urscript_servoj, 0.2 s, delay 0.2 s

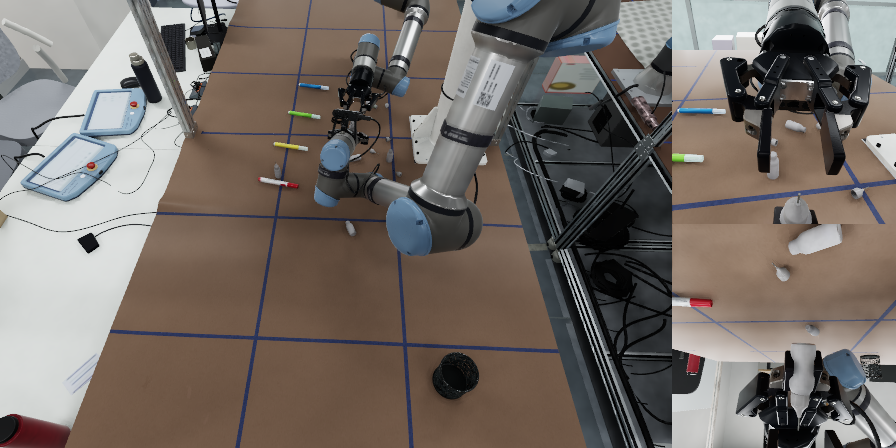R joints 19 -50 73 6 96 189, 360 110 198, 18 95 -26, -98 18 -2, 40. L joints -35 -115 -74 -194 -131 -9, 363 125 138, -17 -86 -48, -98 19 0, 21. Camera 383 1114 1006, 2 -57 -82, -100 -3 0
servoj([0.3354, -0.8798, 1.2758, 0.1069, 1.6822, 3.2966]) # right
rq_move(139) # right
servoj([-0.6038, -2.0079, -1.2842, -3.3796, -2.2855, -0.1607]) # left
rq_move(195) # left

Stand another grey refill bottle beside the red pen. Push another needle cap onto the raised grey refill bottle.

servoj([0.3361, -0.8803, 1.2787, 0.1069, 1.6826, 3.2968]) # right
rq_move(140) # right
servoj([-0.6080, -2.0052, -1.2763, -3.3480, -2.2233, -0.2084]) # left
rq_move(255) # left
